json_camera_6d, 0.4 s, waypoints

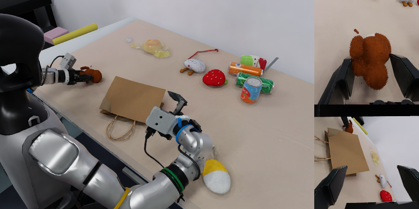R 15 5 678, -44 -53 73, 49 -82 -30, 81. L -284 -119 1002, 75 -10 65, 64 39 -67, 48. Camera 640, 0 -73 -69
{"right": {"position": [0.015, 0.005, 0.678], "rotation": [-0.755, -0.223, -0.617, 0.489, -0.818, -0.303], "gripper": 0.081}, "left": {"position": [-0.284, -0.119, 1.002], "rotation": [0.185, -0.917, -0.354, 0.636, 0.386, -0.668], "gripper": 0.048}}

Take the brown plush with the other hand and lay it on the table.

{"right": {"position": [0.019, 0.008, 0.679], "rotation": [-0.757, -0.245, -0.606, 0.500, -0.814, -0.295], "gripper": 0.081}, "left": {"position": [-0.287, -0.116, 1.003], "rotation": [0.197, -0.917, -0.347, 0.643, 0.388, -0.660], "gripper": 0.006}}
